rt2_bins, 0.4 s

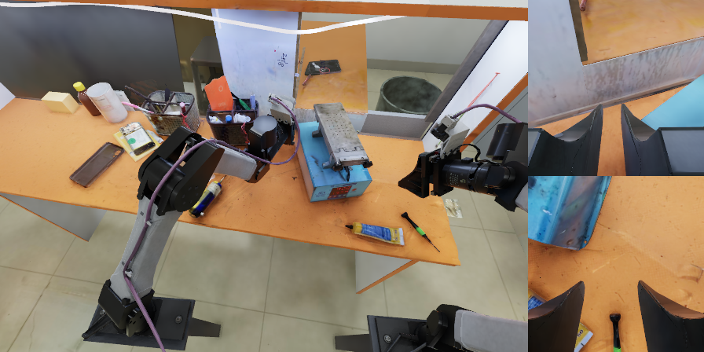R 337 -307 109, 64 48 -61, 50 -85 -14, 51. L 560 -16 75, 90 -43 -2, -43 -90 2, 17. Camera -21 8 624, 56 8 -83, 8 -100 -4

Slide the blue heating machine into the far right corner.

0 84 100 141 118 143 96 79 126 169 107 139 132 160 157
